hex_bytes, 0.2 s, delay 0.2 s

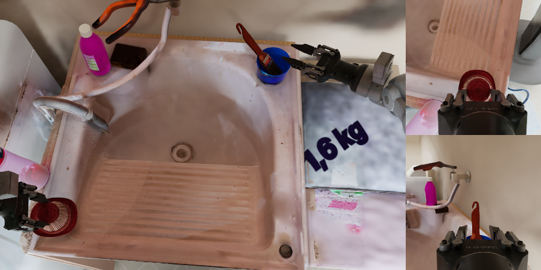R 225 781 571, -80 22 56, 57 -2 82, 43. L -346 818 166, 22 98 5, 14 2 -99, 48. Camera 910, 0 92 40, 100 0 0

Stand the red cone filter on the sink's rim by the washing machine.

8008008008008008009117EE8038627FF7EF80751D
